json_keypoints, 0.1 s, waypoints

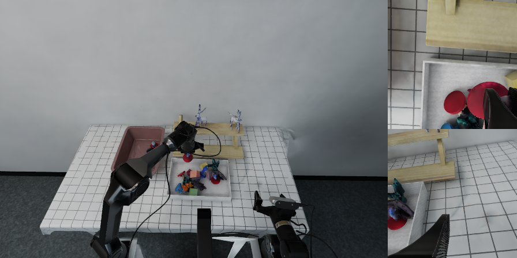R 169 -307 148, 92 -5 -38, -10 -99 -11, 100. L 389 24 150, 24 -2 -97, 0 -100 2, 14. Camera -103 14 882, 66 -2 -76, -2 -100 1
{"right": {"points": [58.5, -301.7, 193.7, 175.0, -248.0, 154.5, 163.5, -366.5, 141.1]}, "left": {"points": [359.9, 27.0, 266.9, 388.6, 7.2, 150.8, 388.7, 41.4, 150.0]}}

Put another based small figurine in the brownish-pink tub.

{"right": {"points": [58.5, -301.8, 193.6, 175.0, -248.2, 154.3, 163.5, -366.7, 141.2]}, "left": {"points": [365.8, 32.4, 266.8, 393.8, 19.5, 150.4, 394.1, 39.4, 149.9]}}
